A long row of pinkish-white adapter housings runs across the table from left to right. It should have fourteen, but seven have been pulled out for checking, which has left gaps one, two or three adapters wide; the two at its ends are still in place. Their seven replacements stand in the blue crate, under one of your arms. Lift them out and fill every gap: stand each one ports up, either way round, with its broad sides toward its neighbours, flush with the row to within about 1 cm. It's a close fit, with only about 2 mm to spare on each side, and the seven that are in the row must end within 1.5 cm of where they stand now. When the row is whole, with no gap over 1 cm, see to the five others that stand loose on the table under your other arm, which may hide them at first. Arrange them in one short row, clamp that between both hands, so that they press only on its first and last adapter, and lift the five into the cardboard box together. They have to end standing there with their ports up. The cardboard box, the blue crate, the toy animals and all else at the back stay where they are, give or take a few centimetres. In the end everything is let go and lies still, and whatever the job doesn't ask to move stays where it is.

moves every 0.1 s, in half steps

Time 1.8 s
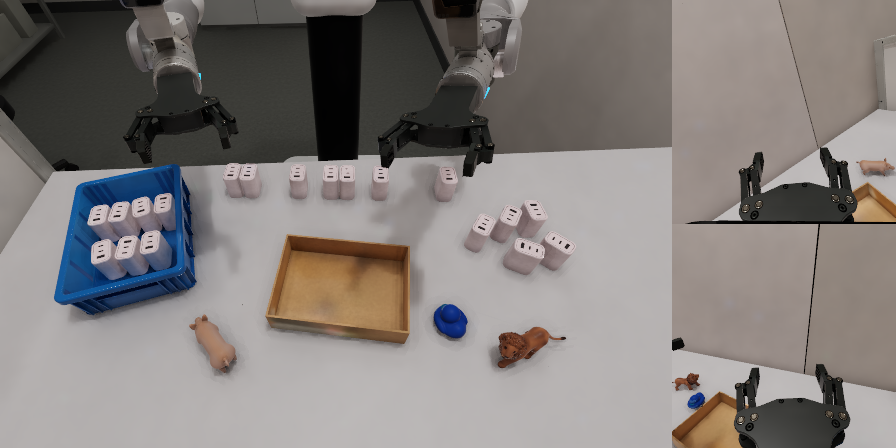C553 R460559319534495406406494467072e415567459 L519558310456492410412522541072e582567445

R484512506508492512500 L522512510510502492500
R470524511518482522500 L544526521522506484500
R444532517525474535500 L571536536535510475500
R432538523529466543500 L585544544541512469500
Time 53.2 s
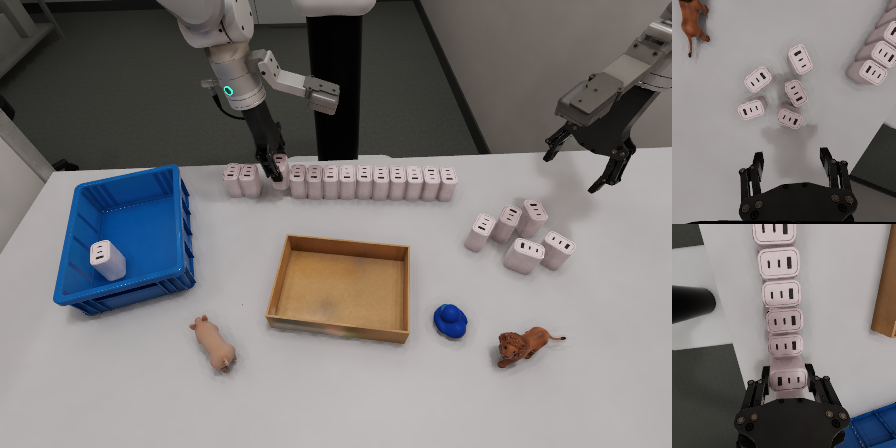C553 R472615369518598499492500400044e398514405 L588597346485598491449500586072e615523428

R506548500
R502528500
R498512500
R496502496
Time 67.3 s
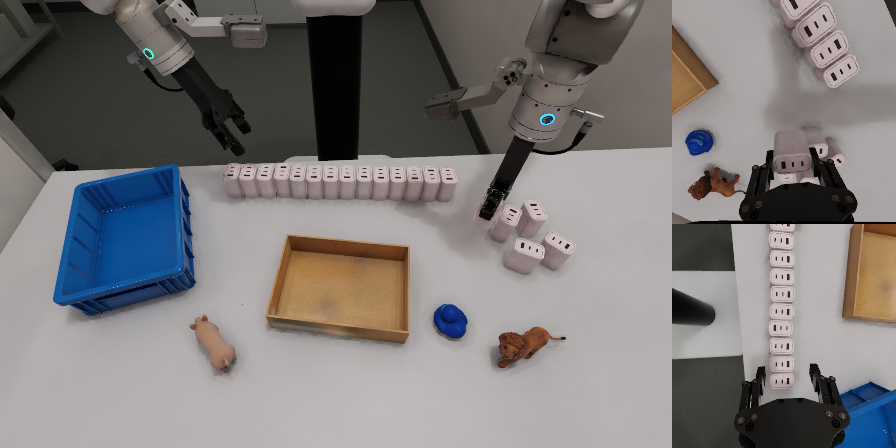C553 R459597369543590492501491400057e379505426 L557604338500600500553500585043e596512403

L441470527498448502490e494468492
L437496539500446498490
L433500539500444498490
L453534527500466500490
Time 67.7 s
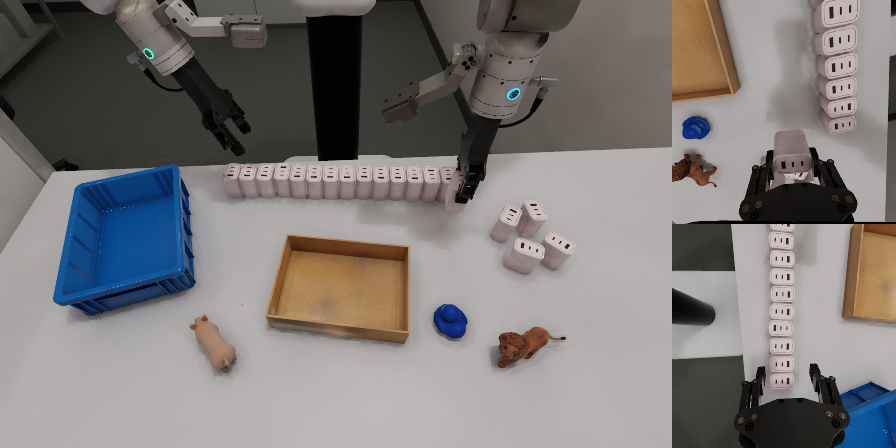C553 R459597369543590492501491400057e379505426 L545603344500600499517501599043e594510401

L476564515502488502490
L496574510502494500490e480526492
L498564504e480518492
L504552502
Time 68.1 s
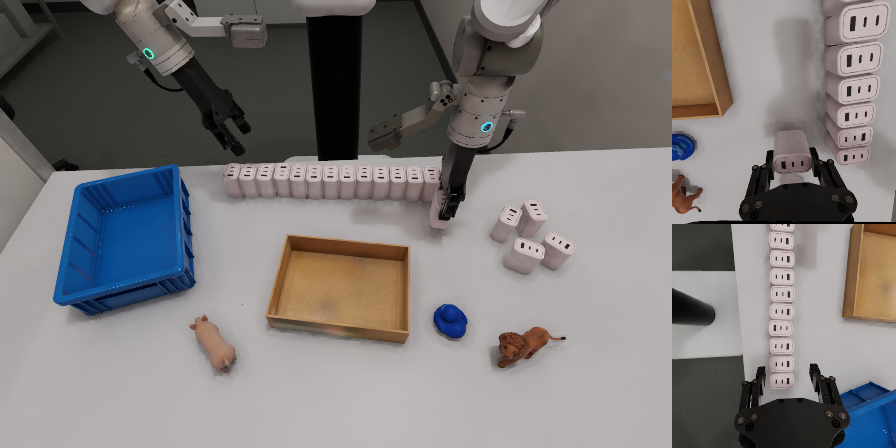C553 R459597369543590492501491400057e379505426 L543615345500600499513501599043e591515400

L504546502
L502528502
L502510502
hold
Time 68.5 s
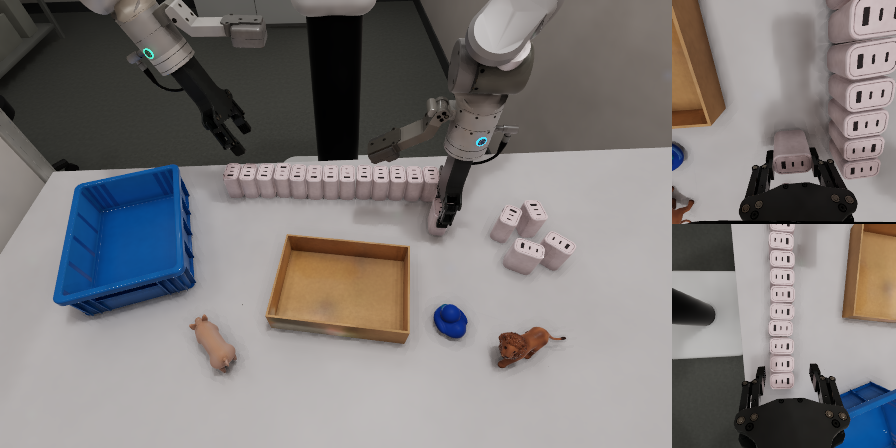C553 R459597369543590492501491400057e379505426 L543620346500600500513500599043e589517400

hold
L502500500500500500514
L502500500500500500513
L500500500500500500510
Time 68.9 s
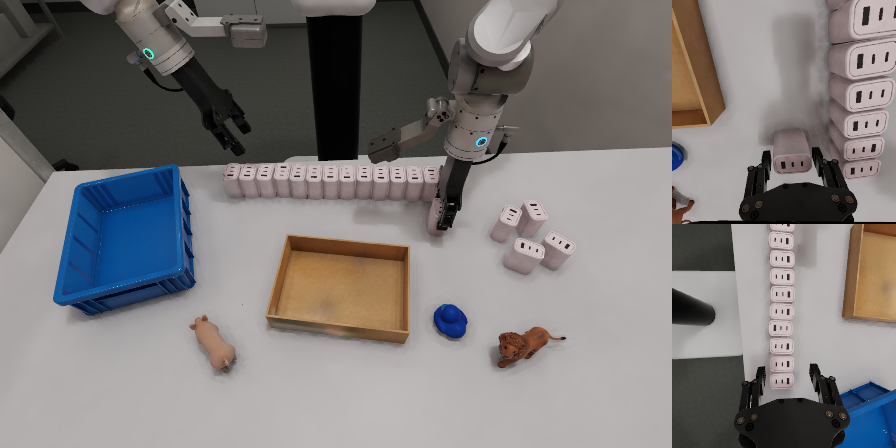C553 R459597369543590492501491400057e379505426 L543620346500600500513500599054e589517400

hold
hold
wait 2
L500472498
L500444498
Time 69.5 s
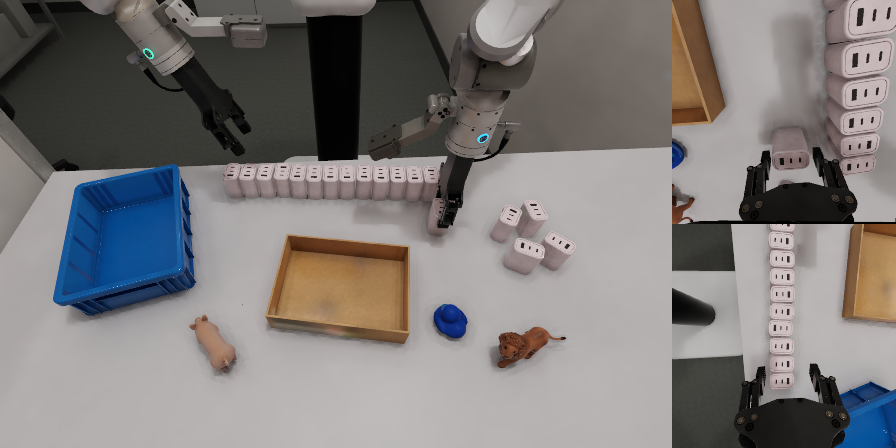C553 R459597369543590492501491400057e379505426 L544617346500600500513500599055e590516400

L520426486498486504500
L540422479498474506500
L581452462496452508500
L599482450494438512500
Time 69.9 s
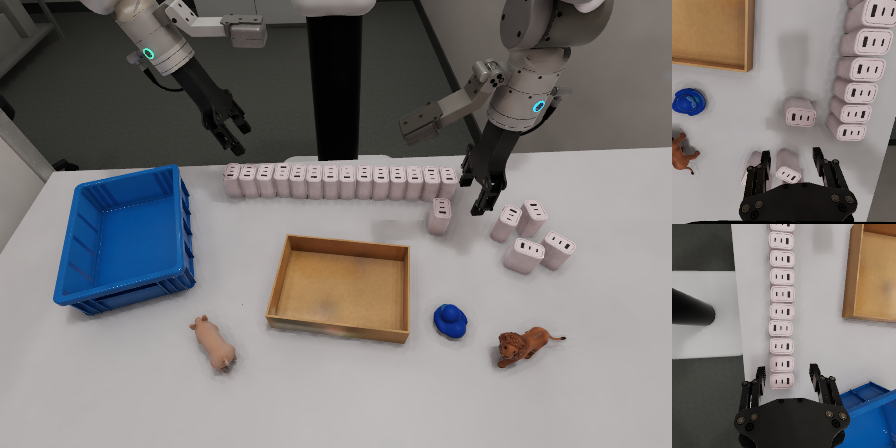C553 R459597369543590492501491400057e379505426 L554605340495600497488502599055e597511404

L619502451496430512500
L617502452496430514500
L615504452496432512500
L613508452498432512500
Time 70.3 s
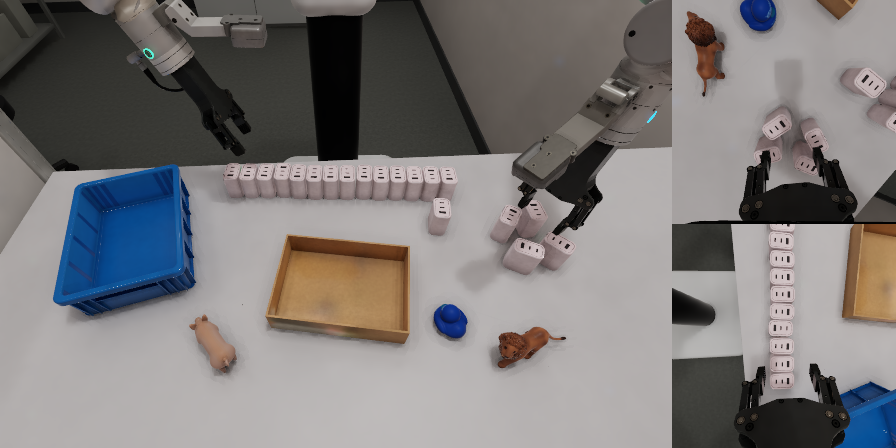C553 R459597369543590492501491400057e379505426 L577605330489599490442501581055e602515409

L575532470498456508500
L542552485498476504500
L508540498502492502500
L504514500
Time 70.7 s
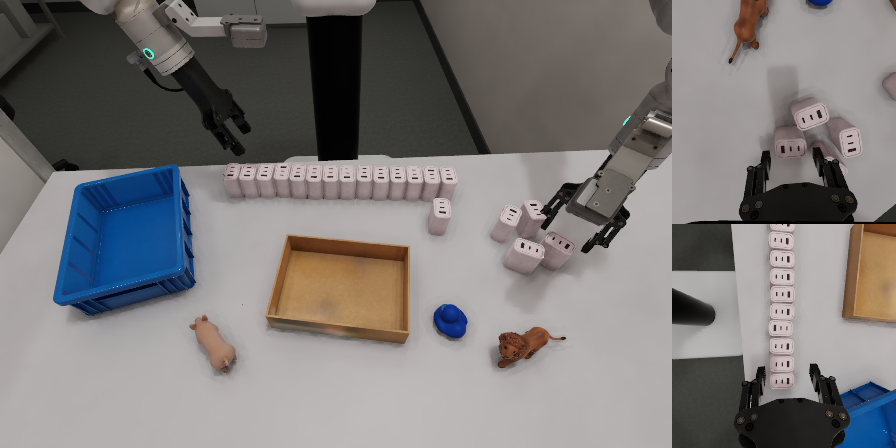C553 R459597369543590492501491400057e379505426 L586612327488599488429500571055e601519409

hold
hold
hold
L500518500
L498536498500502500500
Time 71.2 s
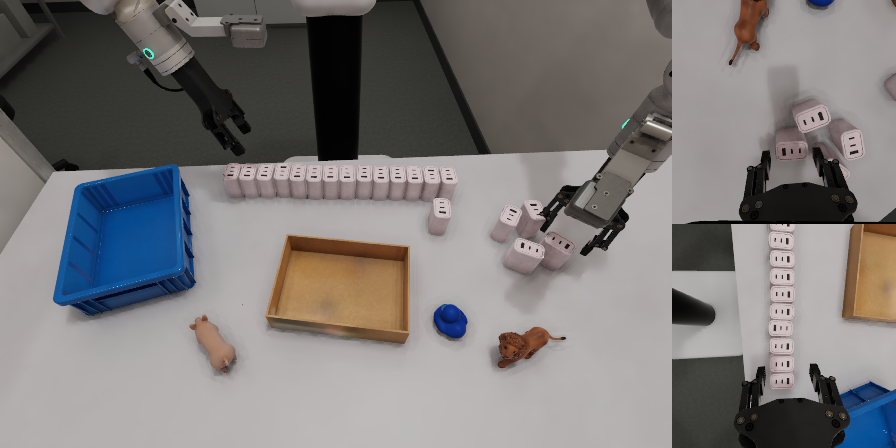C553 R459597369543590492501491400057e379505426 L585614326488598487430500571055e600520408

L498544502
L500540504
L502524504500500500477
L500510504500500500477
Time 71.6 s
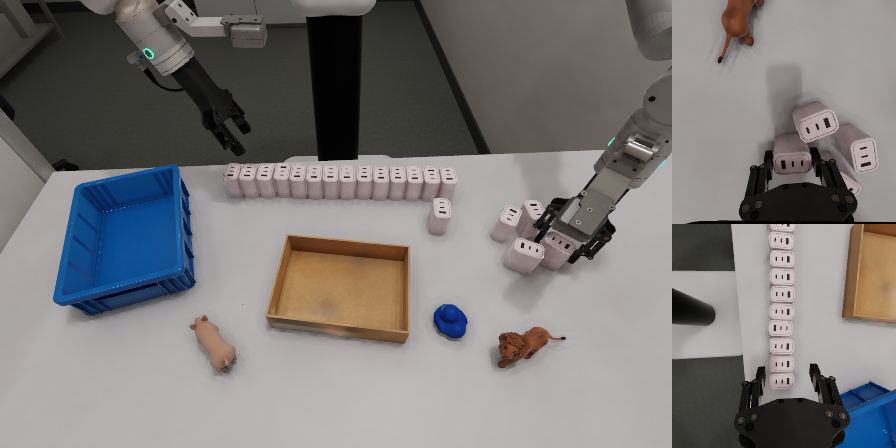C553 R459597369543590492501491400057e379505426 L586620326488599488430501572045e597523407

L498502500500500502484
L498502502500500502489
L500502502500500500489
L498502502500500500489
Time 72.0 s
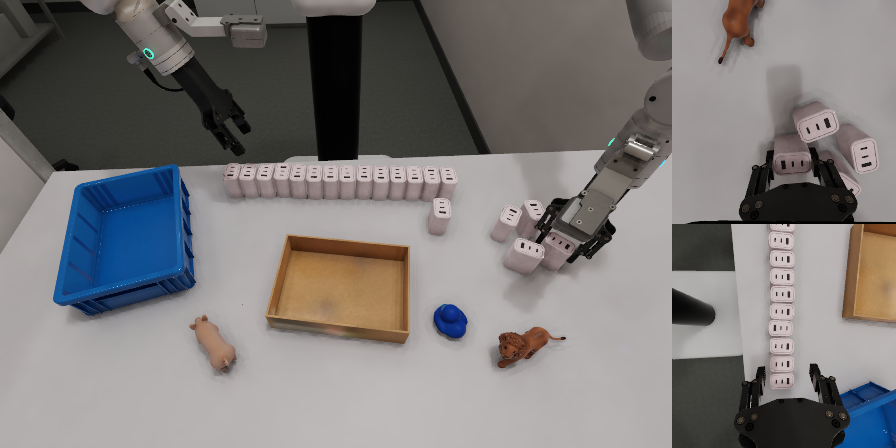C553 R459597369543590492501491400057e379505426 L585620326488598487430500572043e598523408

L498472502
L498442502
L498412496
L496400496498504500490
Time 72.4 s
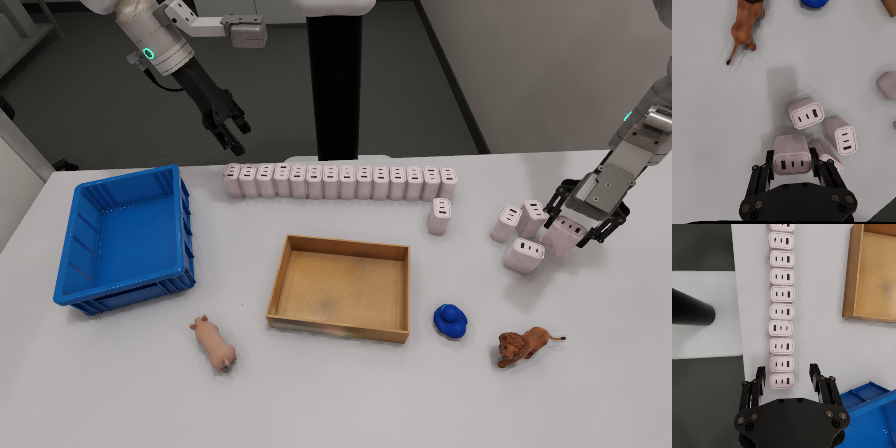C553 R459597369543590492501491400057e379505426 L585608327487598488430499572043e602518409

L464432513498530500490
L431468531498552500490
L413494544500562500490
L417496542500562500490
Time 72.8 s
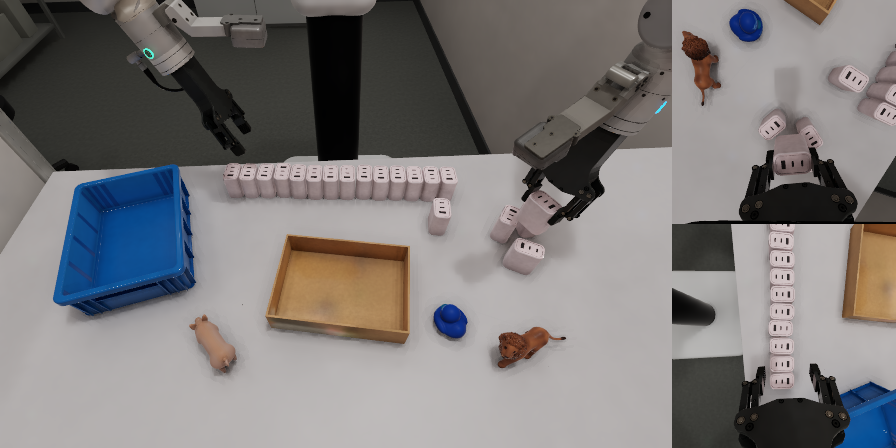C553 R459597369543590492501491400057e379505426 L572602334484598493460500591043e604512411

L417496542500560500490
L417496542500560500490
L415500542500560500490
L419506540500558500490
